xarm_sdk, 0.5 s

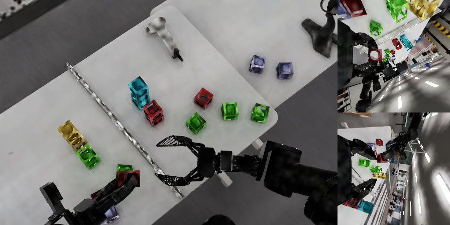R 368 -121 157, 70 71 -8, 71 -68 18, 74. L 375 -26 152, 10 -95 -29, -48 -30 82, 44. Camera 153 16 1167, 28 -23 -93, -64 -77 0
right.set_servo_cartesian([367.8, -120.7, 157.1, 113.3, -78.6, 112.8])
right.set_gripper_position(656)
left.set_servo_cartesian([375.2, -26.3, 152.5, 109.8, -29.3, -4.2])
left.set_gripper_position(393)

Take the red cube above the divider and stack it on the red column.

right.set_servo_cartesian([353.1, -106.5, 161.2, 102.7, -76.8, 128.6])
left.set_servo_cartesian([377.5, -42.3, 161.5, 106.3, -27.7, -2.0])
left.set_gripper_position(0)
